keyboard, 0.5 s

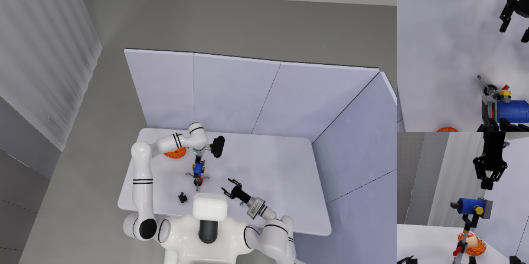R 171 1202 385, -76 14 64, 59 -28 76, 51. L 28 1095 485, 4 99 12, -26 13 -96, 11. Camera 1399, 2 86 50, 100 -2 0

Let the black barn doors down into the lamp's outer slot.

R> x1 L> a11 f3 s5 q1 l1 z36
